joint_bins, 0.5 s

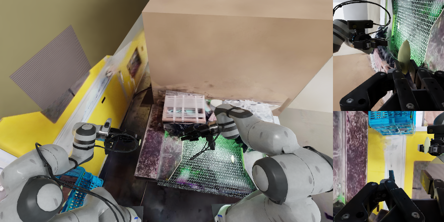R joints 28 -5 -23 -146 76 105 -46, 397 -39 262, -9 94 -32, 1 32 95, 46. L joints -46 -25 65 -147 -46 104 41, 379 211 295, -3 -95 -32, 1 32 -95, 18. Camera -77 33 1129, 62 1 -79, -2 -100 -3

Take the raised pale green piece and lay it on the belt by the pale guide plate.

136 137 134 117 179 110 97 132 53 161 184 128 65 108 168 0
